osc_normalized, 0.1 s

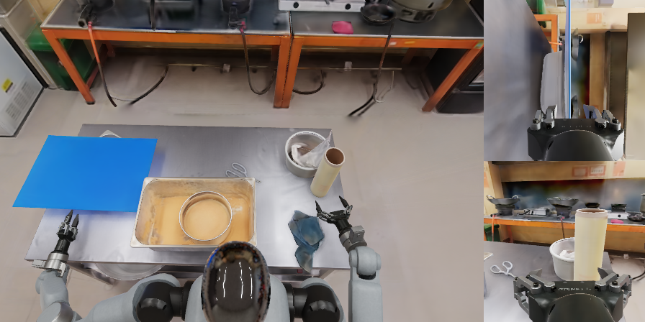R 422 -358 222, 94 22 -28, 23 -97 1, 102. L 381 770 85, 100 0 1, -1 0 100, 51. Camera -94 -15 1304, 54 2 -84, 2 -100 0

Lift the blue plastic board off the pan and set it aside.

[0.000, 0.000, 0.000, 0.000, 0.000, 0.000, -1.00, 0.076, -0.003, -0.009, 0.000, 0.000, 0.000, 0.01]
